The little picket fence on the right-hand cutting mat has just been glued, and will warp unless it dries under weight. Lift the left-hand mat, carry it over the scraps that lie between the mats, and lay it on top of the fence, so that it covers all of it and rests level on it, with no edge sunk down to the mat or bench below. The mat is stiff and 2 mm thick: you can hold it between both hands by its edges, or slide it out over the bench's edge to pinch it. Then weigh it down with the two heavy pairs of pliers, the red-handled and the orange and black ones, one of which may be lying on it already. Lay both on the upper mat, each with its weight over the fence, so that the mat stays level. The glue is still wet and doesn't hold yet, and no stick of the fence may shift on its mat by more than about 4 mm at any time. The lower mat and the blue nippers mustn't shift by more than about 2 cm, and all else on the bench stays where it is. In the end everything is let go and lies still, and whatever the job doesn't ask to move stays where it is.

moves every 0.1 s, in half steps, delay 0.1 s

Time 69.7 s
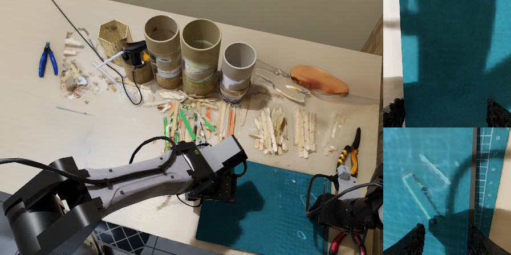C566 R577698278472596508593529476041 L517697290527596496596473490070

R427520447479498539500 L585486539517502464500
R427520447479498539500 L585486539517502464500
R427520447479498537500 L585486540517502464500
R427520447479498537500 L585486540517502464500
R427520447479498537500 L585486539517502464500
R443522448477498531500 L562496537517500474500
R459526449478498525500 L537508536515498485500
R474530450479498518500 L515518534515496493500
R490532451480498512500 L492528534513496504500
R502526457483498509500 L482522532511496504500
R513522461485498509500 L473516530511496502500
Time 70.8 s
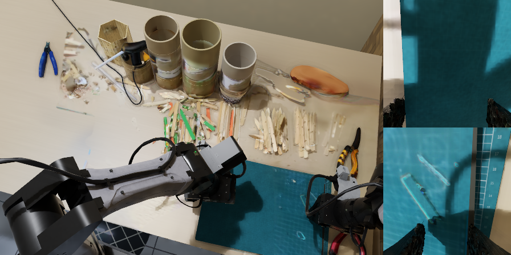C566 R577698278472596508593529476041 L516698290527596496596473490070

R520516466487498509500 L468508526509498502500
R523508471489498506500 L471496528508498498500
R515498475489498506500 L479482529507500497500
R505490475489496506500 L482478524507502497500
R499478472487496507500 L487466519506502499500
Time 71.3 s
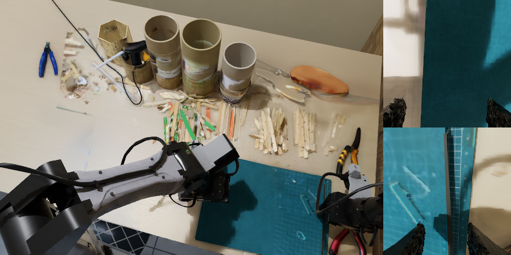C566 R582697280474596511593528476041 L513697290527596496596473491070

R494466471487498507500 L491456518506502499500
R496470460491510498500 L493436526508502498500
R499476451498522488500 L494420534511502496500
R499486441499534482500 L477418537523504502500
R504502436498540478500 L457426539532508508500
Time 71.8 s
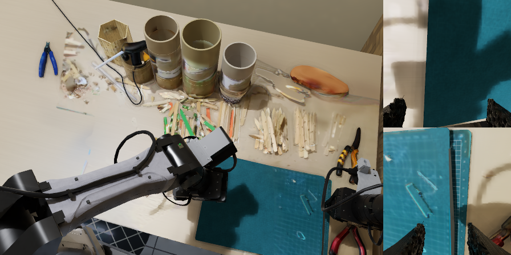C566 R583688281479596518593525474041 L511686288527596493596472490070

R513514442497544476500 L439438540544512518500
R520520447499546474500 L430448546551514523500
R525520450501546473500 L427452553556516526500
R526520454503544473500 L431456552556516524500
R525522461500536478500 L447468551549514521500
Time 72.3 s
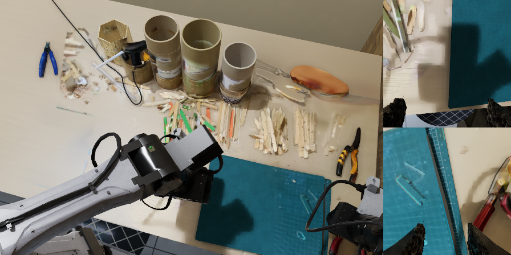C566 R584685273499596528588515454041 L499674289521597508596481480070

R524524465498532480500 L455474550545512520500
R522526467497530482500 L460482546540510519500
R516528468495526485500 L464484546538508517500
R514526469495522485500 L466486543536508515500
R515524471493520487500 L469490541532506516500
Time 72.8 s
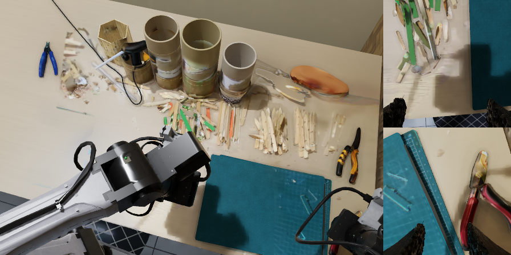C566 R586684271513594533580509441041 L492668291516596522595491471070

R513526473492516489500 L477496539527504515500
R515526471492516489500 L487500537523502512500
R514528467493518487500 L493502536520500508500
R515528460495520485500 L495502536520500506500
R515526460495522485500 L497502535520500506500
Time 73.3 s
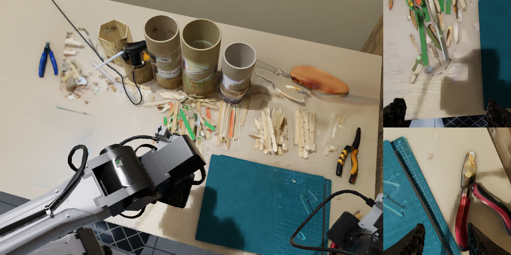C566 R587684269521592533576507435041 L489667291513596526595496468070

R516524466493518487500 L497502535520500506500
R513524473492512491500 L500500533517500505500
R512526477491508494500 L504498530515500501500
R510528478489506494500 L507498523510498500500
R510528476489506494500 L505500515506498501500
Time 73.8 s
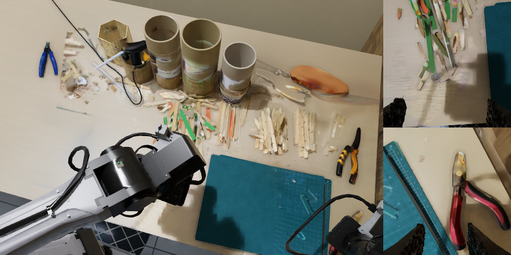C566 R588684267526590534572505431041 L488667294511594532594501467070

R508528476489506496500 L503502507
R506522480491506498500 L501504504
R506512489495504497500
R505506495
R503504495
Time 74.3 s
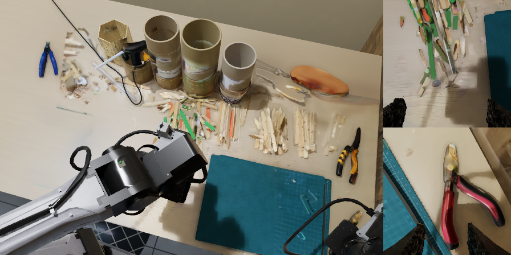C566 R589687265529591530571501430041 L488667296510593535594502467070

hold
hold
hold
R500520502498504502508
R502534502498506502508
R504540501498508502505
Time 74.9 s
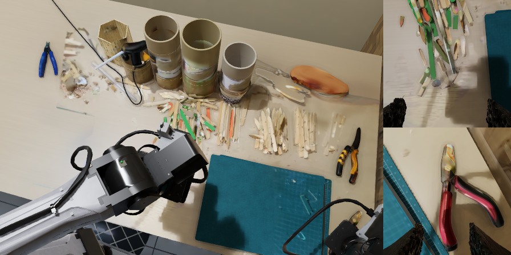C566 R589688264530591529570500429046 L488668296510593534594502467070

R504534501
R505524507
R505518507
R503518506
R501518506
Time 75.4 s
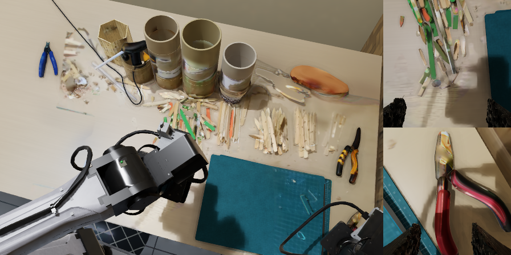C566 R589694264530591528568500427048 L488668296510593534594502467070

R501518504
R501516504
R500516502
R501514504
R498514502
